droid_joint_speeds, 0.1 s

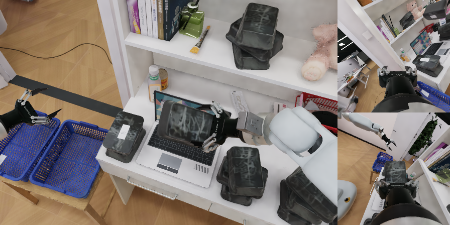R joints 27 37 -65 104 47 -15 -39, 503 -10 339, 24 76 -60, 92 3 39, 97. L joints 102 -34 -68 -95 -23 -10 38, 517 480 273, 88 -38 -27, -47 -66 -58, 82. Camera 87 -55 1003, 55 16 -82, 27 -96 0

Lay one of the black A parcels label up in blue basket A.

[-0.16, 0.05, 0.08, 0.13, 0.10, 0.10, 0.47, 0.45, -0.21, -0.01, 0.25, 0.13, -0.17, -0.18, -0.02, 0.19]
